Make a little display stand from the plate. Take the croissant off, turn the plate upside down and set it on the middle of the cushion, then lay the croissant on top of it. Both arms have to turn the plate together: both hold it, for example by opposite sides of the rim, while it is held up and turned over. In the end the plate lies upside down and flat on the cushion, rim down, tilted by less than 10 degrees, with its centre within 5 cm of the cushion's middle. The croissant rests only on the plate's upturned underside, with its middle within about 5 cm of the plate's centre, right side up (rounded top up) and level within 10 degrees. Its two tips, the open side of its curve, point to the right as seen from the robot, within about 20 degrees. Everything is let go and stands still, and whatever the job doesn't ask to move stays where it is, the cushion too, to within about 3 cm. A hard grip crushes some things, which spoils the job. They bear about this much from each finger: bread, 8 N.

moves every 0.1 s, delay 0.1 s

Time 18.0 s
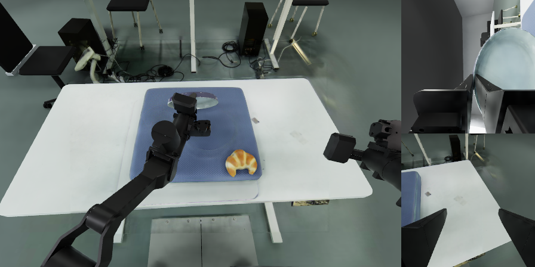C555 R599603312521560577597500474080 L496603356530483594499598518002

hold
hold
hold
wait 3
L501500496496500500540
L501501492493500500540
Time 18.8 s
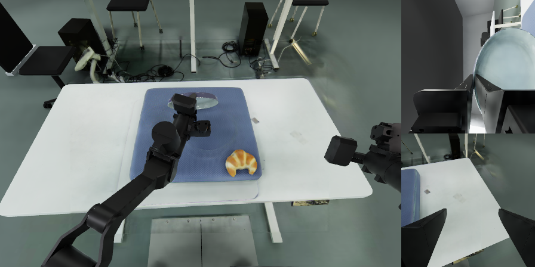C555 R599603311521561577597500474080 L496603356530483594500598518002

L502502488488501499540
L502503487485501498540
L501505487482500498537
L502507487481500498526
L501511489479500498500
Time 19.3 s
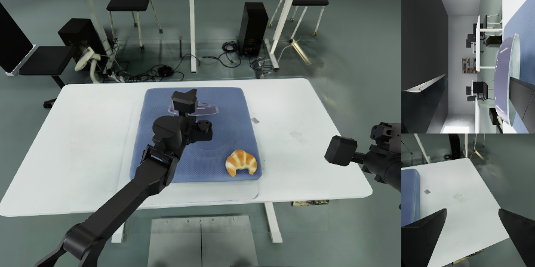C555 R599603311521561577597500474080 L497604350530505595502600494085

L501514490478501498500
L501519492477501498500
L502524493476501497500
L502530494476500497500
L501532495477500498500
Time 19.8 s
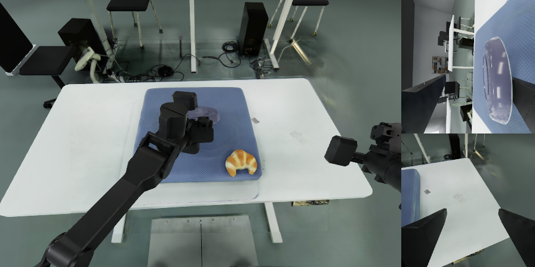C555 R599603311521561577597500474080 L497613346531540586506590456086

L501532496479501498500
L501532496480501498500
L501528497484500498500
L501524497488500499500
L500518498494500499500
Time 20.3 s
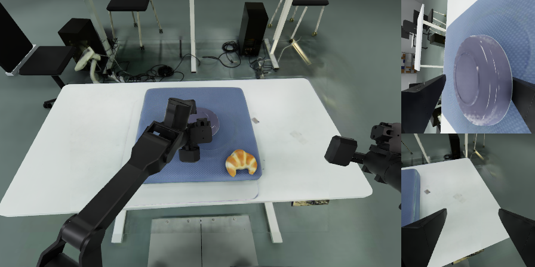C555 R599603311521561577597500474080 L497627344532564569509571430086

L500513498
L500507499
L500502500
hold
hold
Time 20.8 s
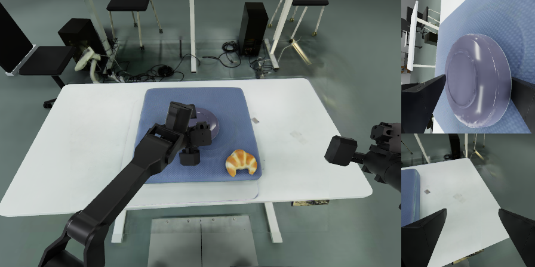C555 R599603311521561577597500474080 L497632343533568566509567426086

hold
L501500494500500500494
L502500487500500500494
L502500483
L503499482
L503493476
L502488471
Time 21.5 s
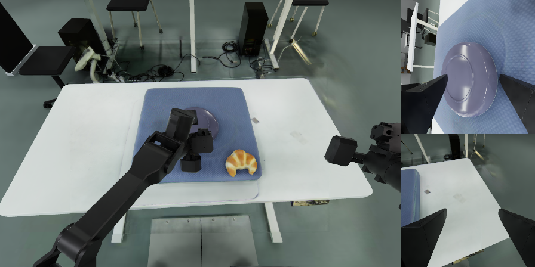C555 R599603311521561577597500474080 L498632337533567566509567426080

L513477469494502497500
L523470470489504494500
L541480478479506489500
L554498485472507486500
L552508486469505487500
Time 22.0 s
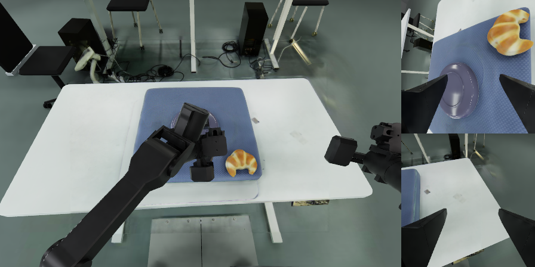C555 R599603311521561577597500474080 L511621324544575550511551415080

L545508484471504489500
L532506486478503492500
L523505488484502494500
L510502494492501497500
L503501498
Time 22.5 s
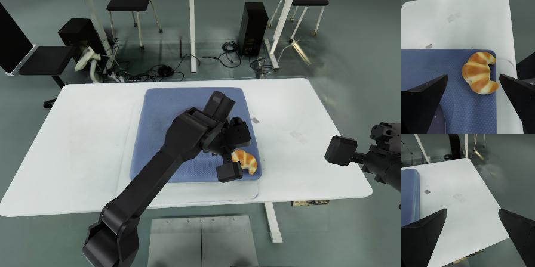C555 R599603311521561577597500474080 L528625318557580517512512402080

hold
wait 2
L506505501
L510510503
L515520503500502500500
L517527504
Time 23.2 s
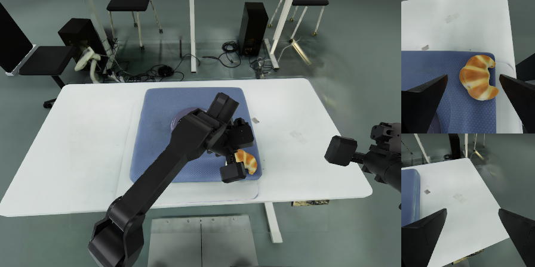C555 R599603311521561577597500474080 L530626318558580516512511401080

L512527503
L505523501
L500518500
L499515500
L499507500
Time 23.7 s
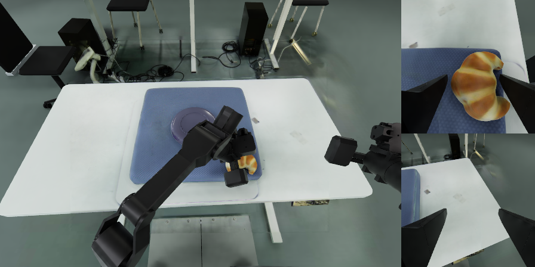C555 R599603311521561577597500474080 L535639319558580515510511401080

L500503499
hold
hold
hold
L499499501500500501476
L499498502500500501476
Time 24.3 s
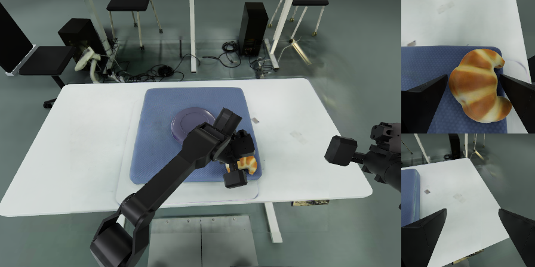C555 R599603311521561577597500474080 L534640319558580515510511401073

L500499501500501500490
hold
L501491501500500499500
L501481500501499498500
L496465506503494497500
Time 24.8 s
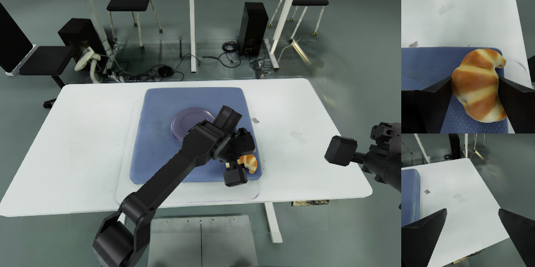C555 R599603311521561577597500474080 L534637319558580515510511401056

L491456511503488496500
L478467527501475498500
L468485538499466500500
L462499543498461500500
L460501542499460499500
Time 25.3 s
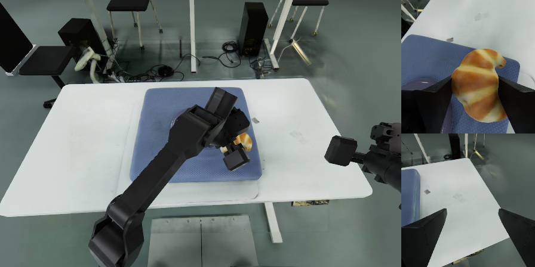C555 R599603311521561577597500474080 L525624331550578538546513412056

L457500539500460497500
L455499537501460497500
L454498534503461495500
L453495531505462494500
L461505523505469495500
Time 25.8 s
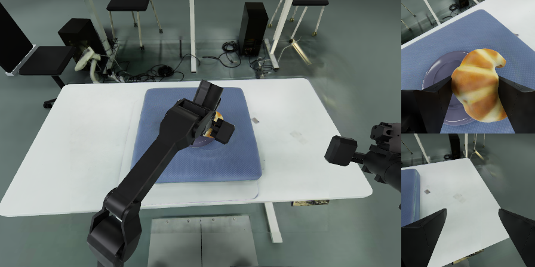C555 R599603311521561577597500474080 L504624349518575564592511461056

L470513517504475496500
L485520509501487499500
L495518502500496500500
L499511500
L500503499
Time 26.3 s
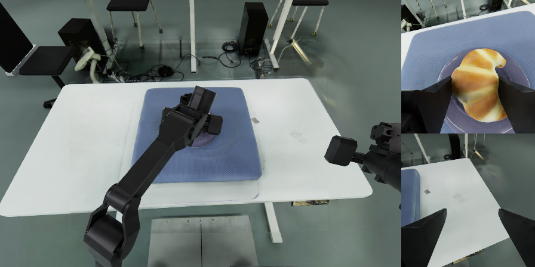C555 R599603311521561577597500474080 L494630354501572570599509490056

hold
hold
hold
hold
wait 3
L500500501500499500523
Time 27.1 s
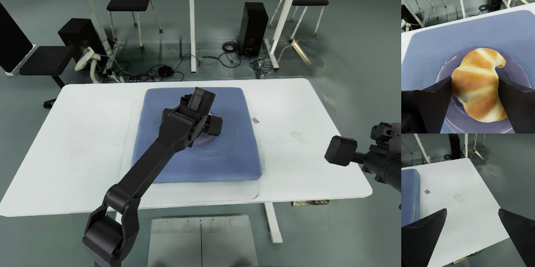C555 R599603311521561577597500474080 L494630354501571570599509489056

L499499501500500500523
L500492499501500500512
L501486498
L497472495503501499500
L493461492504501498500
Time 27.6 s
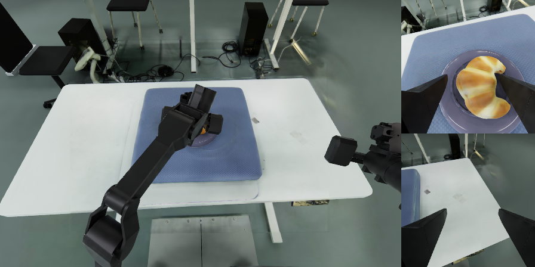C555 R599603311521561577597500474080 L494628354501571571599509489080

L471459487503500497500
L450460482502498497500
L436470477500497497500
L434477472500497497500
L435483464500497497500
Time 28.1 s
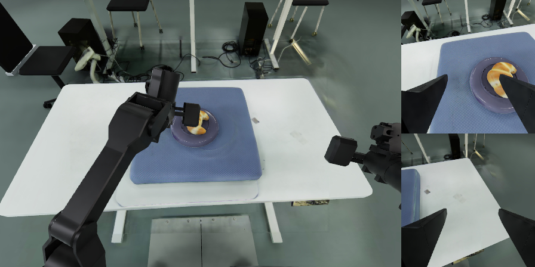C555 R599603311521561577597500474080 L473608346503568574600504492080

L437486460501497497500
L441488452502497497500
L445493448502496498500
L454498447502496498500
L462502448502497498500
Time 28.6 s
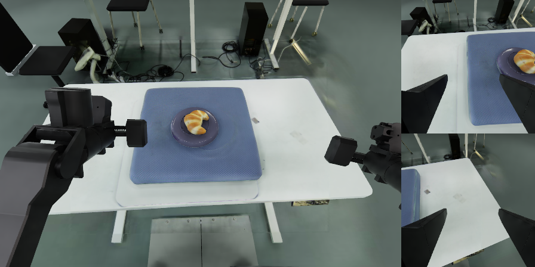C555 R599603311521561577597500474080 L443601323502566575600499499080

L475504458502498498500
L483505467502499499500
L492503483
L497501494
hold
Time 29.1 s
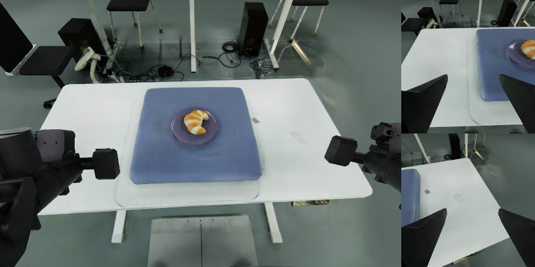C555 R599603311521561577597500474080 L433603307501563577600497501080

hold
hold
hold
hold
hold
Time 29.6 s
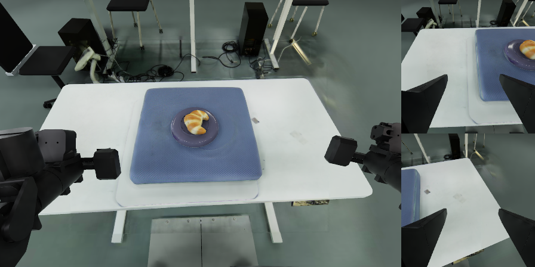C555 R599603311521561577597500474080 L434603307502563577600497501080

hold
hold
hold
hold
hold
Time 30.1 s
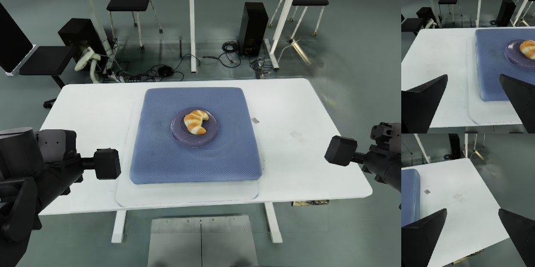C555 R599603311521561577597500474080 L434603307502563577600497501080

hold
hold
hold
hold
hold
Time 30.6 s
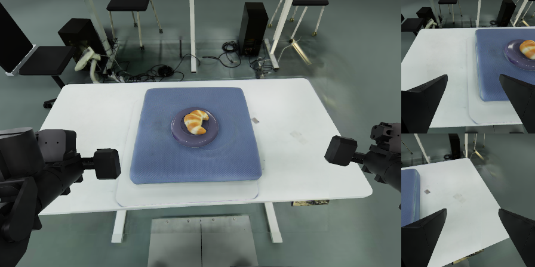C555 R599603311521561577597500474080 L434603307502563577600497501080

done
